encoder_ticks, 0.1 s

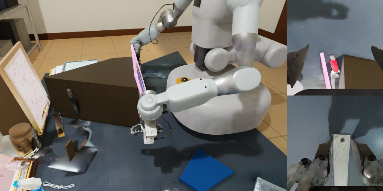R joints -42 48 16 26 123 -27 45, 285 -648 13, 0 -5 -100, -100 8 0, 29. L joints 47 -60 -17 -70 -145 10 -80, 392 257 126, -5 -42 -90, 99 -12 0, 92. Camera 548 946 818, -17 -82 -54, -98 20 0
1569,2597,2231,2338,3448,1739,2563,29,2583,1365,1854,1253,397,2160,1136,92

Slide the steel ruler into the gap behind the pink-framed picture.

1568,2596,2232,2340,3448,1739,2563,0,2583,1365,1854,1253,397,2160,1136,92
